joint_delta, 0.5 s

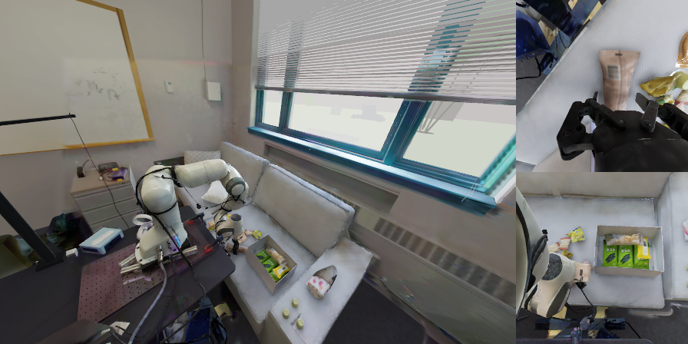R joints -13 83 5 -115 8 201 27, 380 -40 13, 5 4 -100, 75 66 7, 82. Camera -73 -677 1075, 62 64 -45, 74 -67 6

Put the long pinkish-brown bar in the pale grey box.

R498496500496498500499499
